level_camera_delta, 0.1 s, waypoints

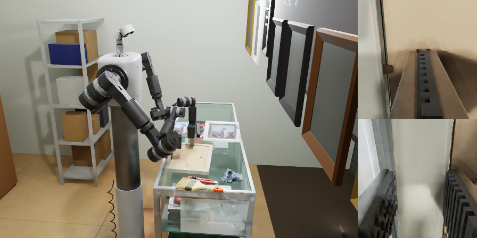R -56 846 1669, 1 100 0, 99 -1 -16, 24. L 84 841 1836, 0 100 -4, -15 -4 -99, 0. Camera 877, 0 34 94, 100 0 0

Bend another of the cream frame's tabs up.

R500500500499500501476 L499505503500501500500
